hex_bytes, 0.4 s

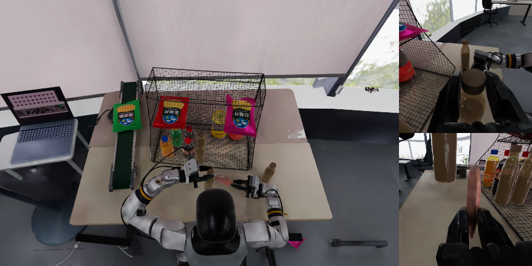R 139 1041 412, -98 3 22, 21 -6 98, 10. L 37 874 393, 96 18 22, 22 0 -98, 26. Camera 1129, -1 83 55, 100 1 0

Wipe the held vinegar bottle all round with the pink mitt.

99467B6B862681A9ACFFF8246818A8B217F6781FFF
